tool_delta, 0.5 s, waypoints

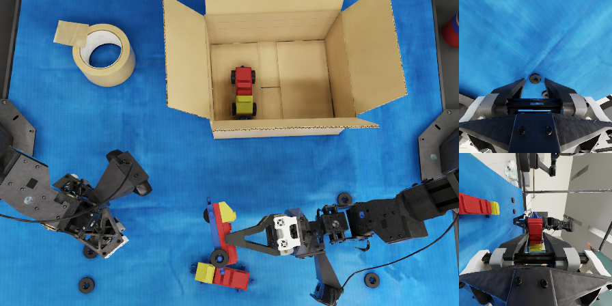R 21 651 4, -99 2 -15, -2 -100 0, 31. L -219 774 45, 0 100 1, 66 0 -75, 43. Camera 789, 2 98 21, 100 -2 0

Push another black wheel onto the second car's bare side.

R500500500500500500486 L500501496500500499473
